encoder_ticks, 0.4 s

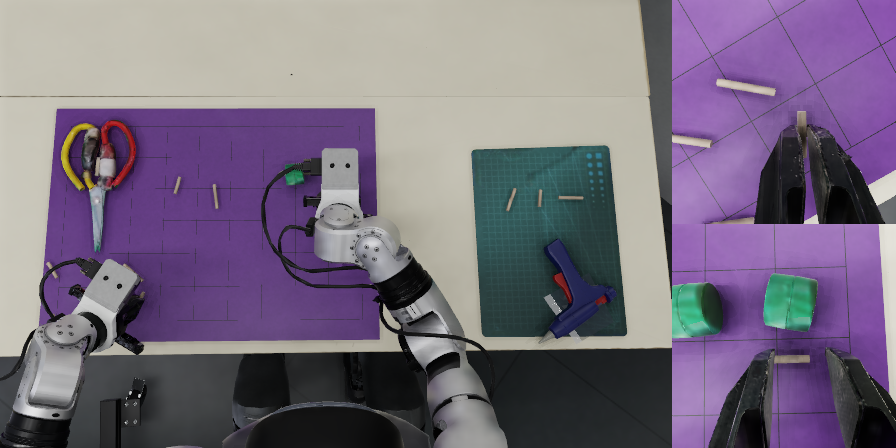R joints -51 -4 23 15 82 52 -75, 347 -20 30, 54 -1 -84, -1 -100 1, 27. L joints 18 69 19 -27 -38 59 -36, 190 270 30, 37 -23 -90, -50 -87 2, 4. Camera 149 1 864, 18 -2 -98, -1 -100 2
1466,1999,2310,2220,2976,2645,1192,27,2252,2831,2261,1746,1614,2717,1640,4

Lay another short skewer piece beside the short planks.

1546,1896,2266,2047,3017,2689,1180,26,2073,2853,2132,1717,1608,2725,1662,0
